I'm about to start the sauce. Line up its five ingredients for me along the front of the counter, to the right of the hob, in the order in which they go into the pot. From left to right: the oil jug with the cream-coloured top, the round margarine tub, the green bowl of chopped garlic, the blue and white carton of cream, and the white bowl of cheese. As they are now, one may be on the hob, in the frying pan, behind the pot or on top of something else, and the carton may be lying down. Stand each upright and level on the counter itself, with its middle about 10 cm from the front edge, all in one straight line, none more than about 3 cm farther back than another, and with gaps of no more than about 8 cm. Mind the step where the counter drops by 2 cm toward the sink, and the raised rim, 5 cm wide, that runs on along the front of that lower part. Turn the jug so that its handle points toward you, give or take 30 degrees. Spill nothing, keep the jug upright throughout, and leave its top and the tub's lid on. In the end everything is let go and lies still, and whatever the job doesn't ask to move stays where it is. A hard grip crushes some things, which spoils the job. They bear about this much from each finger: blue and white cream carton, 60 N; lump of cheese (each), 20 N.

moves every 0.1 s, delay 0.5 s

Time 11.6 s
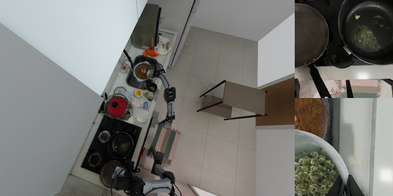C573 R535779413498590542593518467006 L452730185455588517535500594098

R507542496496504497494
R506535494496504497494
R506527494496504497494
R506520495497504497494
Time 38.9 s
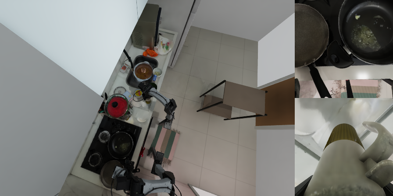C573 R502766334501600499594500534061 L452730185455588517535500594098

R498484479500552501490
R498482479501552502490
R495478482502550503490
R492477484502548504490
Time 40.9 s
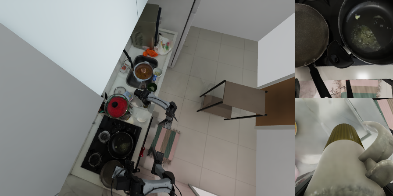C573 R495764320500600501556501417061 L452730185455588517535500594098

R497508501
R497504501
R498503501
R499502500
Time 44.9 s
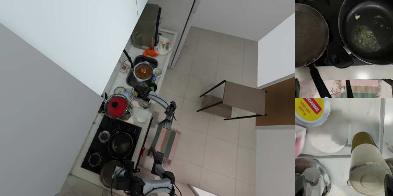C573 R490758331490599511592513464081 L452730185455588517535500594098

R472524546519453499494
R471526545519454499490
R470527543518454500493
R474524538514463501493
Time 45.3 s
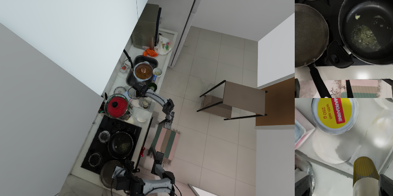C573 R484764341485598516599513509069 L452730185455588517535500594098

R478521534511472502500
R485510525508482503500
R488499519507489504500
R490492515506493505500
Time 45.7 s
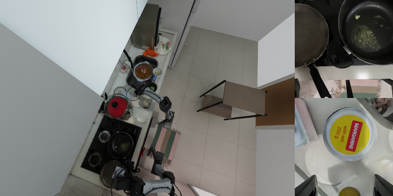C573 R477774352481596520586506551057 L452730185455588517535500594098

R492491513505495505500
R493492512504497504500
R494492512504497504500
R495492511503498504500
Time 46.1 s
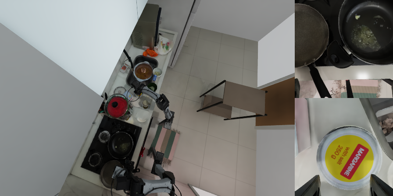C573 R473783358479596520570501571053 L452730185455588517535500594098

R496493509503499503500
R496494506502500503500
R496496503
R498497501
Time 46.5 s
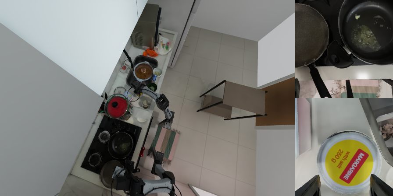C573 R472783359477595521568500574053 L452730185455588517535500594098

R499498500
hold
hold
hold
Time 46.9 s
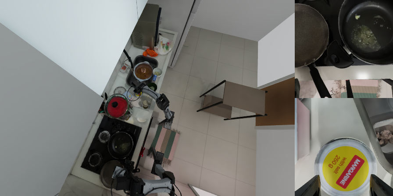C573 R471782361474594523567500575053 L452730185455588517535500594098

R492507507
R483515515
R474526523500500500500
R471536526
R473540524500500500500
R477540521
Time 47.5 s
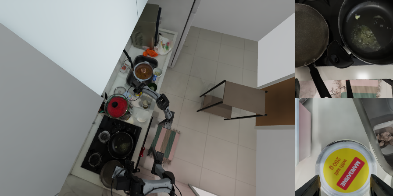C573 R471781362473593524567500575053 L452730185455588517535500594098

R485539514
R488538511
R499528502500500499500
R507518495499499499500
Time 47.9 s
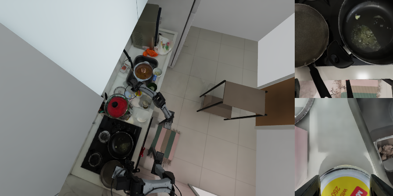C573 R462788370472593524567500575053 L452730185455588517535500594098

R517512488498498497500
R524508484497496496500
R527496483497495496500
R529490484498495496500
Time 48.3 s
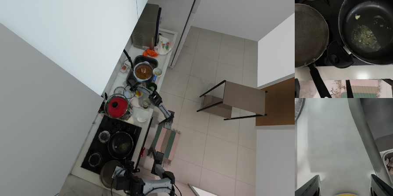C573 R457802374473593524567500575053 L452730185455588517535500594098

R530488484498495496500
R530488483498494496500
R530488482498494496500
R531488482497494495500
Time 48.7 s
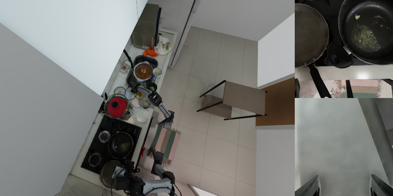C573 R461808371475595521565500576053 L452730185455588517535500594098

R531488482497494495500
R533489481497494495500
R534491479496495494500
R532491480496495494500
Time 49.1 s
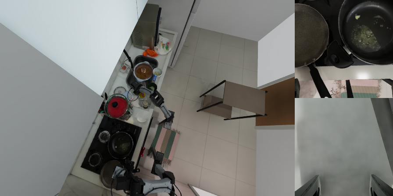C573 R469808366479596516562500579053 L452730185455588517535500594098

R529492481497495494500
R530492479496495494500
R531493479496496494500
R530493480496497494500
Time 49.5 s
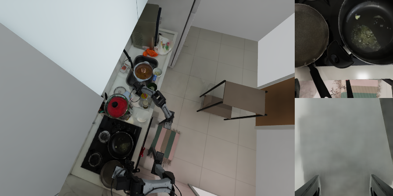C573 R476808363481597513558500582053 L452730185455588517535500594098

R525493482496498495500
R520493485496499495500
R516493487497499496500
R515493487497499496500
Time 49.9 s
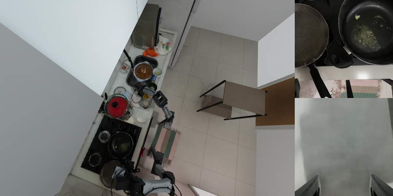C573 R481808360484598511554499584053 L452730185455588517535500594098

R516493487497500496500
R516493487497500496500
R514494489497500496500
R510496493498500497500
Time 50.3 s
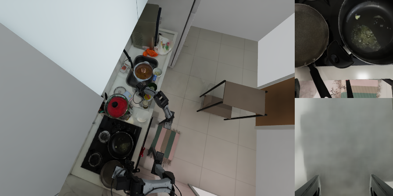C573 R484808358485598510553499585053 L452730185455588517535500594098

R506500495
R504502497
R502502498
hold
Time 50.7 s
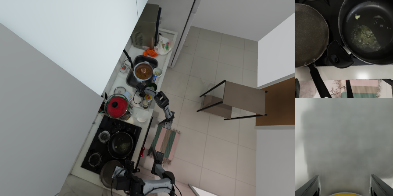C573 R486806356486599509553500585053 L452730185455588517535500594098

hold
hold
R502489498499500498500
R504477495497500497500
